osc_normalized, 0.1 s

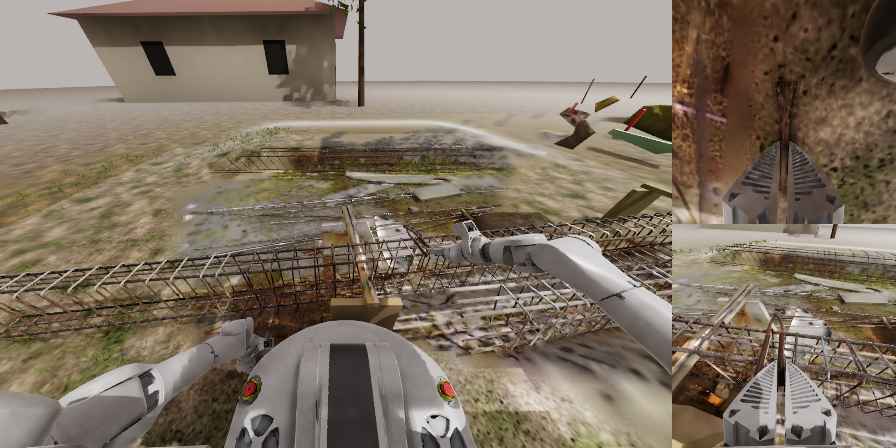R 583 -366 416, 69 20 -70, 28 -96 1, 12. L 285 386 17, -3 14 -99, -97 -25 0, 11. Base. Camera 40 25 986, 78 1 -62, 0 -100 -1

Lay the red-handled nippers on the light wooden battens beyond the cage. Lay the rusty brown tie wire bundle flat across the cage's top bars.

[0.000, 0.000, 0.000, 0.000, 0.000, 0.000, 1.00, 0.012, -0.009, 0.015, -0.006, -0.008, -0.007, 1.00, 0.000, 0.000, 0.000]
